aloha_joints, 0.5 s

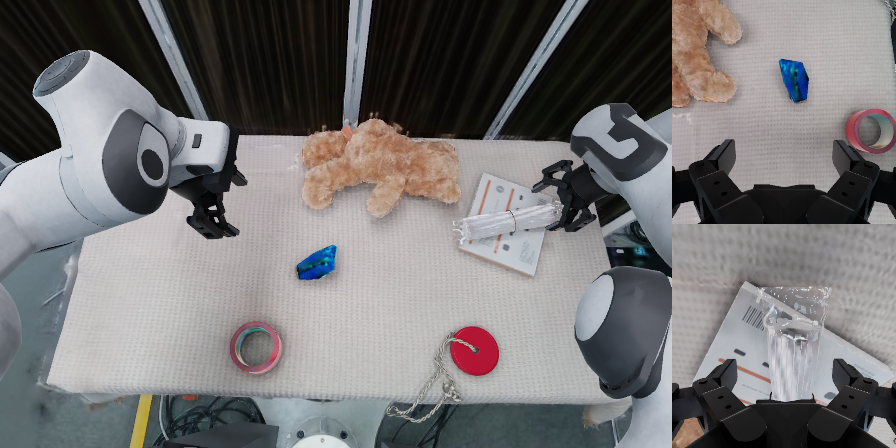R joints -13 44 -7 -89 25 119 -6, 633 -406 62, -9 33 -94, -95 -30 -2, 85. L joints -2 -12 4 -139 -24 125 57, 462 204 269, 2 -34 -94, -100 -7 0, 85. Camera 192 6 911, 38 4 -93, 13 -99 1
[-0.027, -0.209, 0.070, -2.422, -0.413, 2.182, 1.002, 1.00, -0.223, 0.764, -0.128, -1.559, 0.436, 2.075, -0.108, 1.00]

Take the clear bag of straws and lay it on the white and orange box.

[-0.027, -0.208, 0.069, -2.415, -0.411, 2.176, 1.001, 0.99, -0.250, 0.680, -0.158, -1.465, 0.384, 1.881, -0.075, 1.00]
